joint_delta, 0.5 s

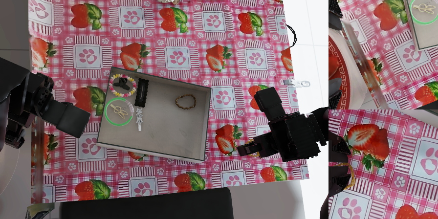R joints -24 -59 63 -110 -107 48 -54, 220 -242 15, 0 0 -100, 27 -96 0, 7. L joints -70 74 -107 -121 -14 26 -57, 311 319 102, 0 0 -100, -89 45 0, 81. Camera 154 212 858, 21 -25 -95, -8 -97 23

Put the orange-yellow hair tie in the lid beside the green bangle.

R501499501500501500500493 L495523500515499461505501
